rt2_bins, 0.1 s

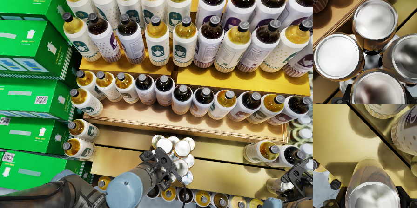R 271 -499 98, 1 0 -100, 71 -70 1, 69. L 289 4 222, 24 -24 -94, -70 -71 0, 64. Camera 288 -30 950, 31 12 -94, 14 -99 -8

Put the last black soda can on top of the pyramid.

0 128 129 131 128 129 128 172 128 128 128 128 128 128 170
